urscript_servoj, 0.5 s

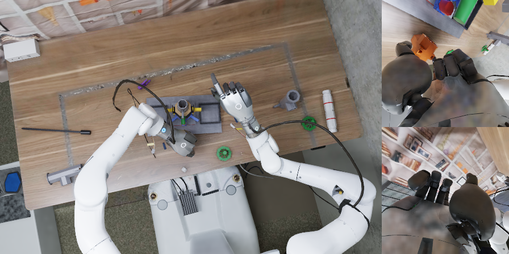R joints -13 -68 -82 -123 -38 -45 -41, 601 -135 298, 90 21 -39, -40 3 -91, 60, tips -58 -124 241, -55 -198 240, -11 -127 172, 11 -127 167, 23 -134 139. L joints -29 24 109 -69 100 -49 61, 434 21 69, 28 -17 -94, -52 -85 0, 64, tips -81 128 220, -81 207 221, -32 148 127, -13 151 125, 2 166 111. Camera 290 20 1384, 16 -3 -99, -21 -98 0
servoj([-0.2269, -1.1889, -1.4367, -2.1508, -0.6669, -0.7938, -0.7189]) # right
rq_move(95) # right
set_thumb([-0.058, -0.124, 0.241]) # right
set_index([-0.055, -0.198, 0.240]) # right
set_middle([-0.011, -0.127, 0.172]) # right
set_ring([0.011, -0.127, 0.167]) # right
set_little([0.023, -0.134, 0.139]) # right
servoj([-0.5094, 0.4133, 1.8957, -1.2112, 1.7414, -0.8622, 1.0682]) # left
rq_move(81) # left
set_thumb([-0.081, 0.128, 0.220]) # left
set_index([-0.081, 0.207, 0.221]) # left
set_middle([-0.032, 0.148, 0.127]) # left
set_ring([-0.013, 0.151, 0.125]) # left
set_little([0.002, 0.166, 0.111]) # left

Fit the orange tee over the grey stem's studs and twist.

rq_move(90) # right
servoj([-0.4946, 0.3834, 1.9024, -1.1683, 1.7524, -0.8588, 1.0811]) # left
rq_move(91) # left
set_thumb([-0.080, 0.130, 0.220]) # left
set_index([-0.081, 0.206, 0.221]) # left
